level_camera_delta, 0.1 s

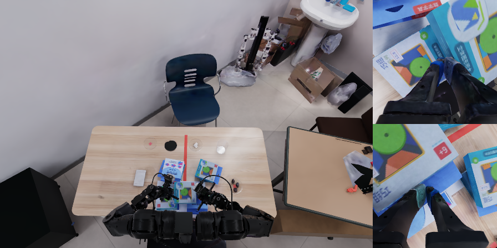R 63 1249 285, -49 78 39, 56 -6 82, 0. L -78 1249 283, 40 90 18, 84 -28 -47, 0. Camera 1370, 0 86 50, 100 0 0

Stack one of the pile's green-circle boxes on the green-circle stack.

R419506479499491508500 L450512480499501496500
